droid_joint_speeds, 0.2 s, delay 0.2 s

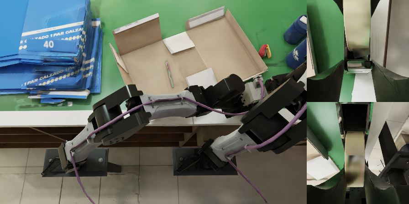R joints -48 99 81 -74 0 32, 195 -422 115, -2 3 -100, -99 -17 2, 25. L joints -70 130 93 7 10 6, 186 -355 65, 13 -86 -49, -99 -15 0, 44. Camera -50 -43 796, 32 0 -95, -1 -100 0

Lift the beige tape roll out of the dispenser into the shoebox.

[0.01, 0.05, 0.23, -0.18, 0.01, -0.02, 0.88, 0.00, 0.00, 0.00, 0.00, 0.00, 0.00, 0.83]
